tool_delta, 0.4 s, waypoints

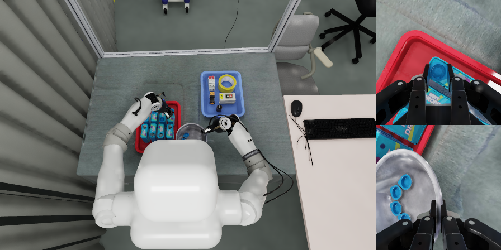R 77 1158 418, -57 82 7, 74 48 48, 8. L -108 1145 535, 36 91 20, 50 -1 -87, 28. Camera 1252, -1 93 36, 100 1 0

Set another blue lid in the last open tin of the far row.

R500500500500500500492 L499501500500499500513
